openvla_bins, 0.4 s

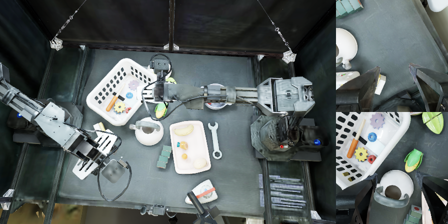R -53 -60 816, -25 -4 97, 97 -1 25, 60. L -196 157 711, 16 44 88, -59 76 -27, 44. Camera 942, 0 -34 -94

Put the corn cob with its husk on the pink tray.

153 155 144 127 132 177 255 128 128 128 128 128 128 187
